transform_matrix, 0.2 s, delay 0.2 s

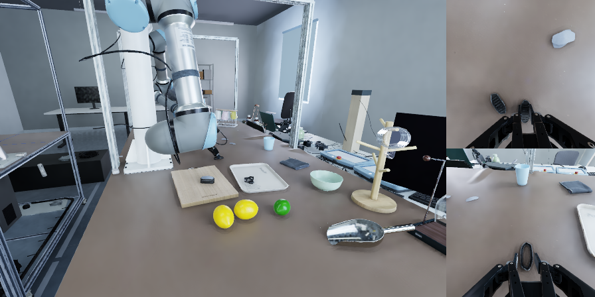R 392 -63 24, 57 9 -82, 16 -99 0, 43. L 391 375 14, 0 0 -100, 43 -90 0, 21. Camera 49 -1247 464, 29 91 -31, 95 -31 0
right matrix: 0.809 0.161 0.565 0.392 0.134 -0.987 0.090 -0.063 0.572 0.002 -0.820 0.024; gripper: 0.043
left matrix: 0.905 0.426 0.000 0.391 0.426 -0.905 -0.002 0.375 -0.001 0.002 -1.000 0.014; gripper: 0.021

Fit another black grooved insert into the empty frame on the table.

right matrix: 0.562 0.154 0.813 0.383 0.086 -0.988 0.128 -0.065 0.823 -0.002 -0.568 0.021; gripper: 0.042
left matrix: 0.905 0.426 0.000 0.391 0.426 -0.905 -0.002 0.376 -0.001 0.002 -1.000 0.014; gripper: 0.000
